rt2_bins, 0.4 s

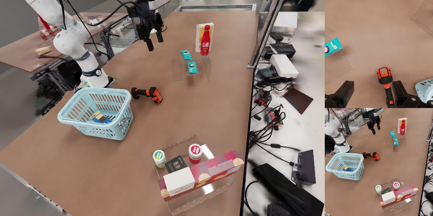R 514 29 341, 18 -4 -98, -11 -99 2, 64. Camera 841 -541 643, -36 56 -75, 91 41 -13

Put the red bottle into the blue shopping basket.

0 148 158 138 127 124 129 0
